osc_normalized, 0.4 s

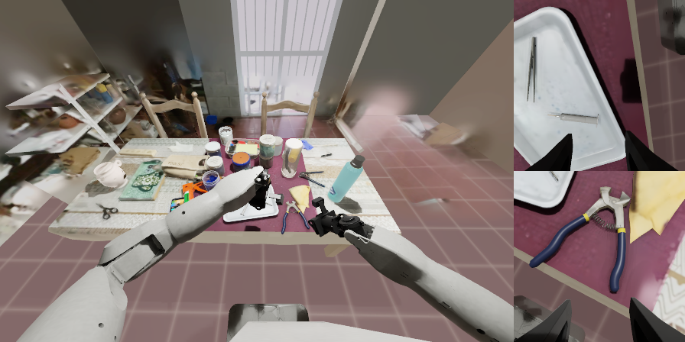R 457 -187 158, 51 26 -82, 45 -89 0, 44. L 526 56 175, 0 0 -100, -97 26 0, 39. Base. Camera 159 61 827, 66 1 -75, 0 -100 -1

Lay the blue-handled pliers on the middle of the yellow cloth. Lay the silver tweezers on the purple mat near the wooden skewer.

[0.000, 0.000, 0.000, 0.000, 0.000, 0.000, 0.03, 0.000, 0.000, 0.000, 0.000, 0.000, 0.000, 0.13, 0.125, 0.002, 0.000]
